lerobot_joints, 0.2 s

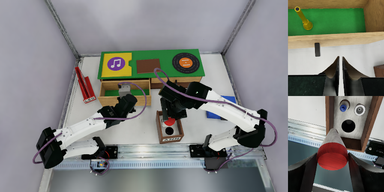R joints 63 78 87 -81 6 54, 111 -74 234, 21 23 -95, 15 -97 -20, 56. L joints -52 61 41 -22 -35 -37, 240 121 147, 81 -15 -56, -7 -98 16, 5. Camera -178 35 956, 50 1 -87, -1 -100 -2
{"right_j1.pos": 62.6, "right_j2.pos": 78.3, "right_j3.pos": 87.5, "right_j4.pos": -81.2, "right_j5.pos": 5.9, "right_j6.pos": 54.3, "right_grip.pos": 61, "left_j1.pos": -52.4, "left_j2.pos": 60.8, "left_j3.pos": 41.0, "left_j4.pos": -22.1, "left_j5.pos": -34.7, "left_j6.pos": -37.4, "left_grip.pos": 6}

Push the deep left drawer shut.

{"right_j1.pos": 64.4, "right_j2.pos": 78.5, "right_j3.pos": 79.7, "right_j4.pos": -80.4, "right_j5.pos": 9.9, "right_j6.pos": 58.0, "right_grip.pos": 16, "left_j1.pos": -53.7, "left_j2.pos": 68.1, "left_j3.pos": 41.9, "left_j4.pos": -16.0, "left_j5.pos": -44.4, "left_j6.pos": -32.0, "left_grip.pos": 4}
